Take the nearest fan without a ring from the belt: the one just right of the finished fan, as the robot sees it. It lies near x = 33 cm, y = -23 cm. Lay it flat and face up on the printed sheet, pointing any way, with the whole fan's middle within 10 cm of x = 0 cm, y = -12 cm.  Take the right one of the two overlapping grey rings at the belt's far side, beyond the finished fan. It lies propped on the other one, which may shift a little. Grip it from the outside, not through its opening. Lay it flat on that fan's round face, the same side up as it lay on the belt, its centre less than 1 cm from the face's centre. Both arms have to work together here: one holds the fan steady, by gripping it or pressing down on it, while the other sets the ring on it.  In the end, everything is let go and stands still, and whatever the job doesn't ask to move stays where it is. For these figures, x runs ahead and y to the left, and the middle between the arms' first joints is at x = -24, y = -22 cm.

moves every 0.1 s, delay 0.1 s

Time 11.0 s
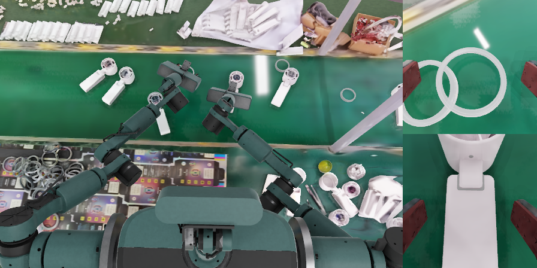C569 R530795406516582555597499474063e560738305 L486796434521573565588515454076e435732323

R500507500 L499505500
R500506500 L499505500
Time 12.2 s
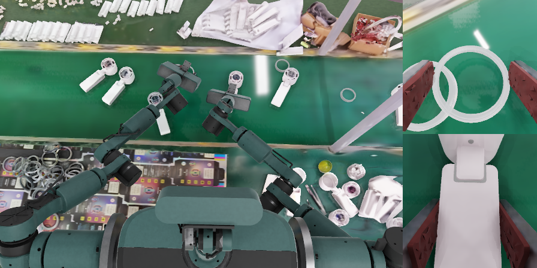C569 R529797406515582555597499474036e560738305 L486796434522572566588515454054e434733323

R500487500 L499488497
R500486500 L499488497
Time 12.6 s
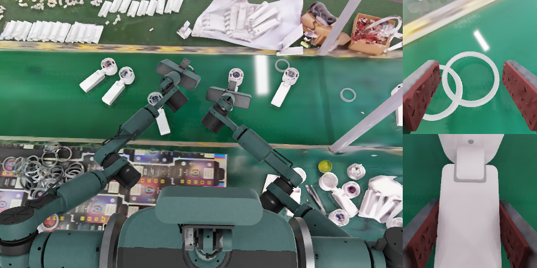C569 R529791405515582555597499474036e560737305 L486790433522572566588515454045e434735321

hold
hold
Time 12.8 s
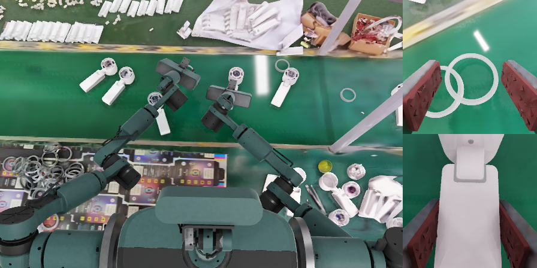C569 R529790406515582555597499474036e560737305 L485789433522572566588515454044e433736321

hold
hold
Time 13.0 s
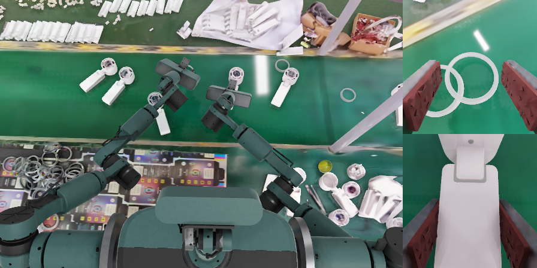C569 R529790406515582555597499474036e560737306 L485790433522572566588515454044e433736321

hold
L500500500500500500527
L500500500500500500527
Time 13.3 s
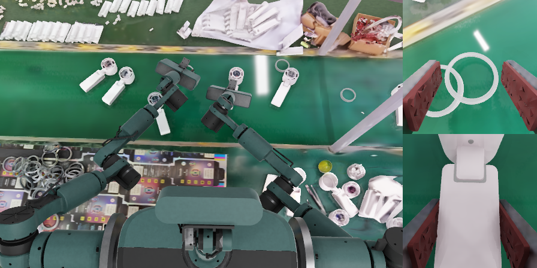C569 R529790406515582555597499474036e560737306 L485790433522572566588515454051e433736321

L500500500500500500513
hold
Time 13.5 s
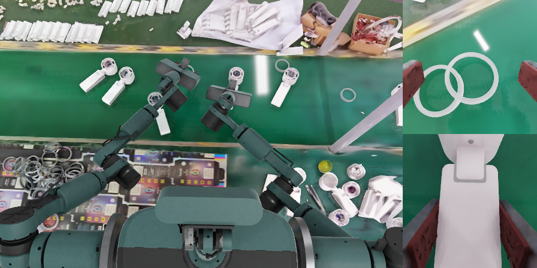C569 R529790406515582555597499474036e560737306 L485790433522572566588515454071e433736321

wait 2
L502503504499500501500
L503506508498500502500
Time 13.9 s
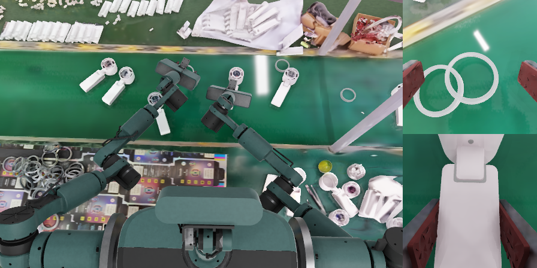C569 R529790406515582555597499474036e560737306 L485791433522572565588515454071e434735321

L503506508
L502508506
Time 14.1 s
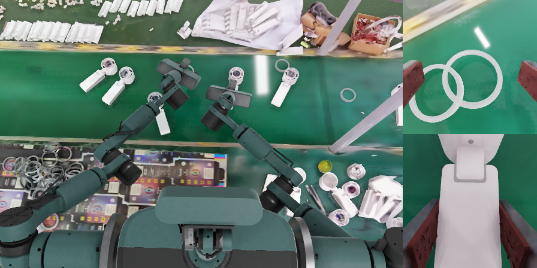C569 R529790406515582555597499474036e560737306 L486792435521574564587516454071e435731324

L500505503
L499506501
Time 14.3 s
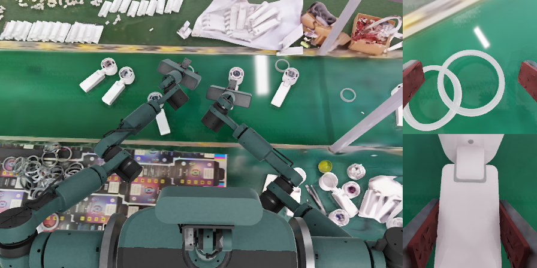C569 R529790406515582555597499474036e560737306 L486795435521574564588515454071e436728325

L499507501
L499506500
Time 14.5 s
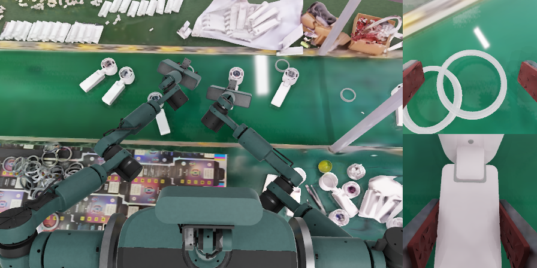C569 R529790406515582555597499474036e560737306 L486796435521574564588515454071e436727326

L500504501
L499505501
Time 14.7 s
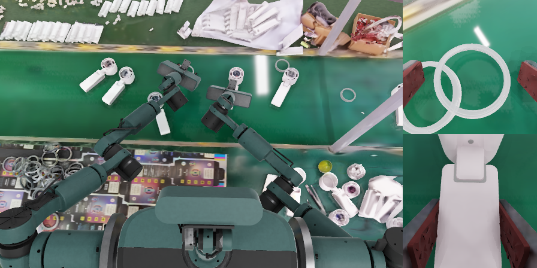C569 R529790406515582555597499474036e560737306 L485797435521574564588515454071e436727326

L499502500500500501473
L500500500500500501473
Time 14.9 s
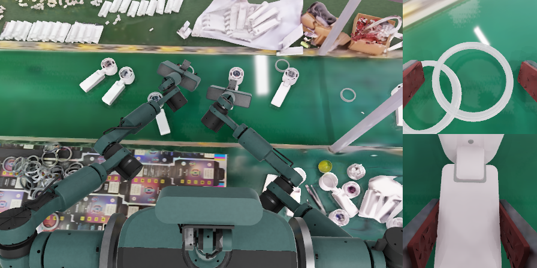C569 R529790406515582555597499474036e560737306 L485798436521574564588515454064e436726326

L500500500500500500487
L500500500500500500490
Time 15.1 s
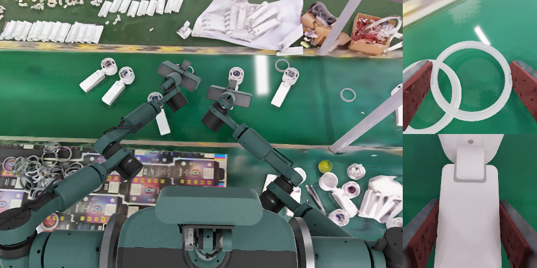C569 R529790406515582555597499474036e560737306 L485798435520574564588516454055e437725326

L500500500500500500490
L501499500500500500490
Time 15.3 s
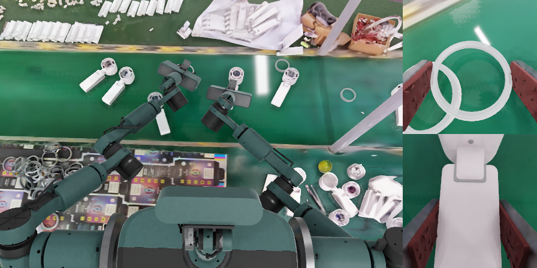C569 R529790406515582555597499474036e560737306 L485798436520574564587516454055e437725326

L500496500
L499492499
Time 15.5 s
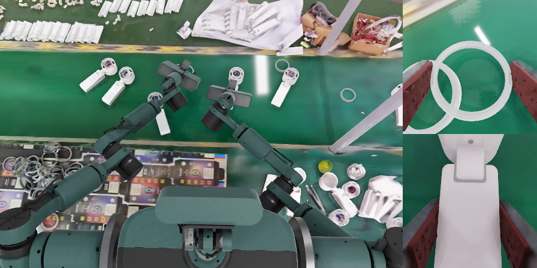C569 R529790406515582555597499474036e560737306 L485797436520574564587516454055e436726326

L499489498
L498489496
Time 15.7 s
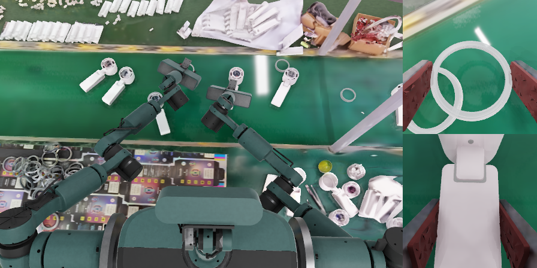C569 R529790406515582555597499474036e560737306 L486795436520573565587516454055e436728325

L499488497
L499490497
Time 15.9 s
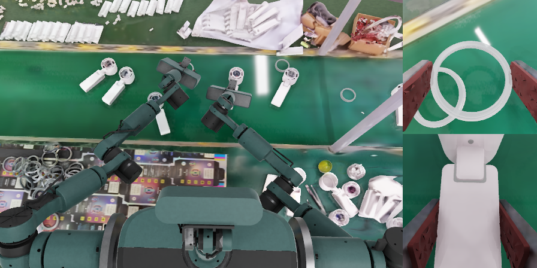C569 R529790406515582555597499474036e560737306 L485792435520573565587516454055e435730324

L499494498
hold
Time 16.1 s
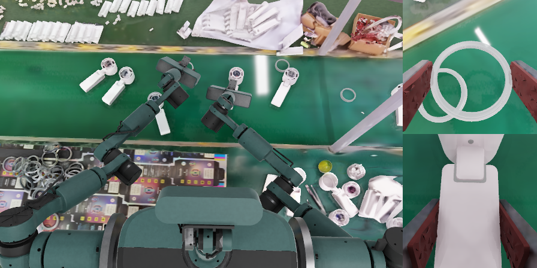C569 R529790406515582555597499474036e560737306 L485790435520573565587516454055e435731323

hold
hold
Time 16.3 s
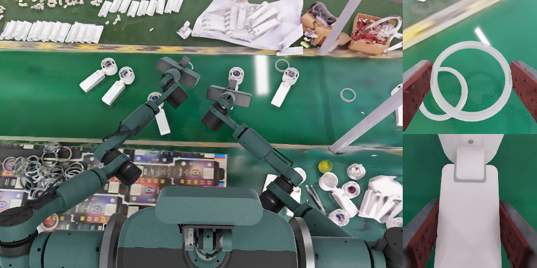C569 R529790406515582555597499474036e560737306 L485790434520574565587516454055e435732323

hold
R497500495500497500490 L500495497
R494499489500495500490 L500491494500501500490
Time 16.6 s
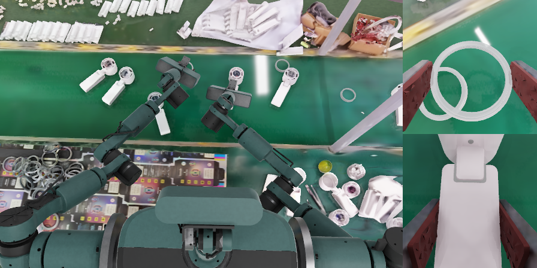C569 R529790406514582555597500475036e560738305 L485789434520574565587516454055e434732323

R494500486500494500490 L500490492
R494500487500494500490 L499490492500501499490
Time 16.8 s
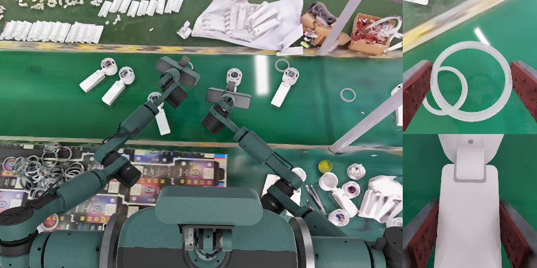C569 R527790403512582556598500479036e561740303 L485787433521574564587516454055e434734322

R494501487500494500490 L499490492499502499490
R494500489500494500490 L498491492
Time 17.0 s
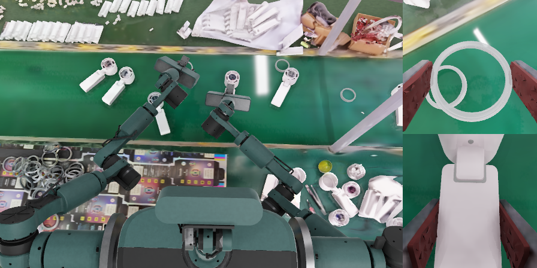C569 R526790400510582556599500484036e561743301 L485785431522573564587515453055e433737320

R494501488500495500490 L499491491
R494500487500496500490 L499493490500501500490
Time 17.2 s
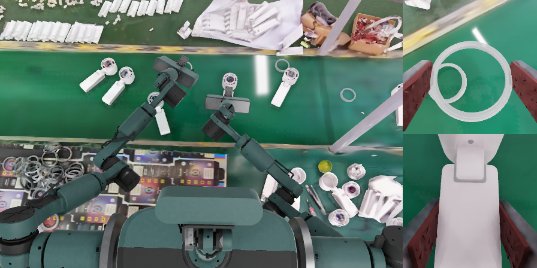C569 R524790398507582557599499488036e562745298 L484782430523574564586515452055e433738319

R494500488500496500490 L499494490
R494500488500492501490 L499494489
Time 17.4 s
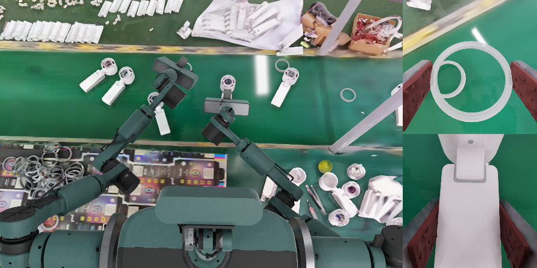C569 R523790395505582557600499491036e562747296 L484781428523574563586515451055e432740318

R494501488500488500490 L499494488500501500490
R494501488500488500490 L498497487500503499490
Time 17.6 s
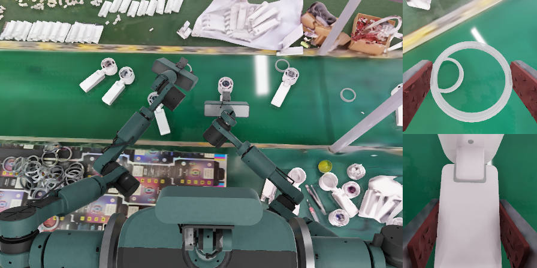C569 R522789393501582557600499499036e563749294 L484779425524574563586515451055e432742316

R493501487500489501490 L498498487499504499490
R494500487500491500490 L498499487499504499490
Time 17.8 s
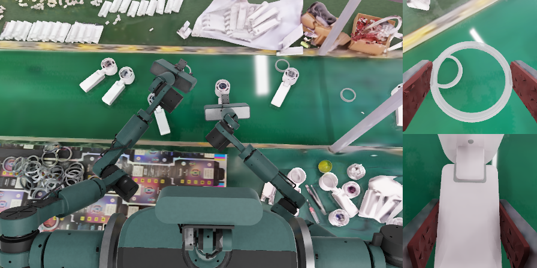C569 R520790390496582557600499508036e565751292 L483778423526574563585514449055e431744315

R494500488499492500490 L499499487500503499490
R494500488499492500490 L498501486499503499490
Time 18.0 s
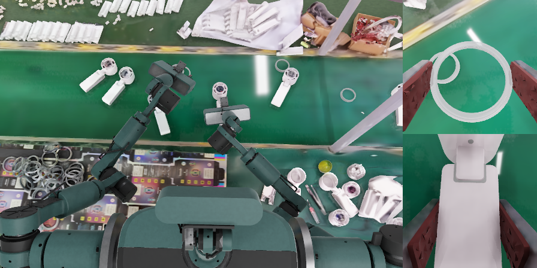C569 R519790388492582556599499514036e566753290 L483778420528574562583514446055e429746313

R494501487500492500490 L498501485499503499490
R494501487500492500490 L498501487
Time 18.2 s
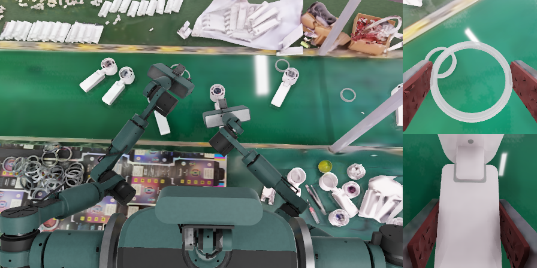C569 R517789386489582556598499520036e566754289 L482778417530574561582513444055e428748312

R494501488500492500490 L499502487499502499490
R494500488500492501490 L499501486499503499490
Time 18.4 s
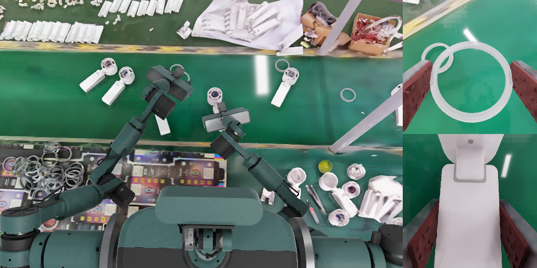C569 R516790383486582555596499527036e567755287 L482778415531574560581512443055e427750310

R493500487500492501490e516506502 L498501486500503500490
R494501488500492500490e519505506 L498501487500503500490
